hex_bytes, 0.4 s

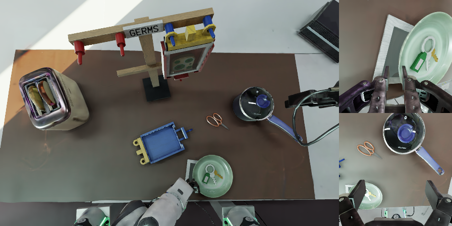R 390 393 84, 5 100 1, 100 -5 -1, 88. L 116 718 -223, 48 87 9, 86 -49 14, 24. Camera 763, 2 99 15, 100 -2 0

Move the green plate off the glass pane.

80080080080080080000280180287E800800800BA3
